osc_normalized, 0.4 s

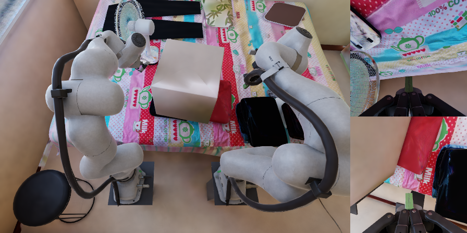R 383 -331 350, 2 28 -96, 17 -95 -27, 0. L 638 330 252, 41 40 -82, -83 54 -16, 0. Camera -195 35 1133, 45 -1 -89, 0 -100 1

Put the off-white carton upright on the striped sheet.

[0.091, 0.054, -0.065, 0.185, 0.126, 0.131, 0.99, -0.165, -0.008, 0.097, -0.161, 0.143, 0.412, 1.00]
